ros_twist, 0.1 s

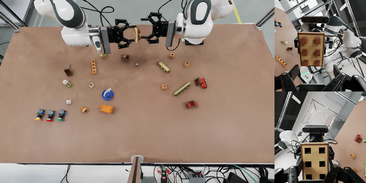R 324 5 420, -13 99 -6, 49 1 -87, 64. L 286 33 413, -9 -99 -4, -45 1 89, 86. Camera 826 28 928, -33 -2 -94, 0 100 -2

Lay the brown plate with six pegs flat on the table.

right_twist: {linear: {x: 0.000, y: 0.000, z: 0.000}, angular: {x: 0.00, y: 0.00, z: 0.00}}
right_gripper: {position: 0.023}
left_twist: {linear: {x: -0.001, y: -0.032, z: -0.006}, angular: {x: 0.01, y: 0.03, z: -0.04}}
left_gripper: {position: 0.085}
